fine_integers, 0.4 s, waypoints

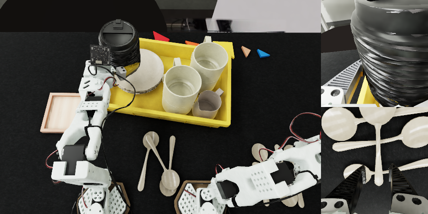R 59 -322 63, 1 0 -100, -97 23 -1, 21. L 322 114 133, 97 3 -24, -1 -98 -17, 82. Camera -14 -1 559, 42 -3 -91, -1 -100 3
5886,-32199,6268,-19408,24557,-138,2144,32238,11355,13256,-23739,1792,-18455,8155

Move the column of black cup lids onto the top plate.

5898,-32173,6263,-19428,24538,-128,2170,34638,7884,8044,-24355,3113,-18518,6777
